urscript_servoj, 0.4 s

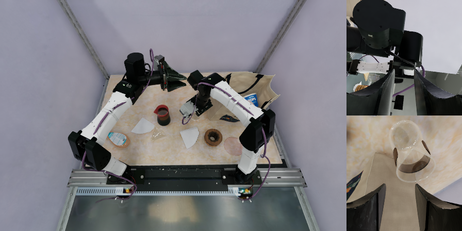R joints 35 108 105 -77 -1 -94, 344 -109 173, 13 11 -99, 77 61 17, 45. L joints -24 89 88 -8 53 -85, 315 0 406, 23 -97 -9, 7 -8 99, 29. Camera -106 20 854, 50 3 -87, 1 -100 -3
servoj([0.6038, 1.8765, 1.8363, -1.3467, -0.0090, -1.6370]) # right
rq_move(122) # right
servoj([-0.4262, 1.5505, 1.5423, -0.1481, 0.9176, -1.4836]) # left
rq_move(169) # left

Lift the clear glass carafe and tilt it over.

servoj([0.6035, 1.8848, 1.8427, -1.3659, 0.0027, -1.6310]) # right
rq_move(120) # right
rq_move(166) # left
